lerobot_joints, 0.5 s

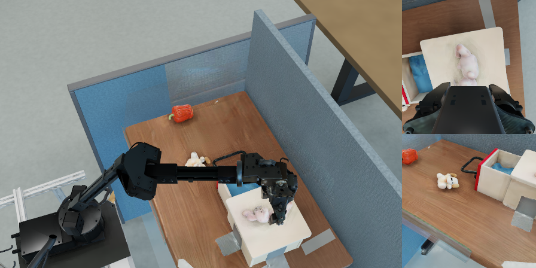R joints -22 35 -42 5 93 -14, 409 -158 170, 6 3 -100, -13 -99 -4, 55. Camera 151 -457 962, 18 55 -82, 95 -32 0
{"j1.pos": -22.3, "j2.pos": 34.6, "j3.pos": -41.7, "j4.pos": 5.5, "j5.pos": 93.0, "j6.pos": -14.0, "grip.pos": 99}

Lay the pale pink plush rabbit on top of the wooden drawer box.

{"j1.pos": -22.3, "j2.pos": 34.6, "j3.pos": -42.5, "j4.pos": 5.5, "j5.pos": 93.5, "j6.pos": -14.0, "grip.pos": 100}
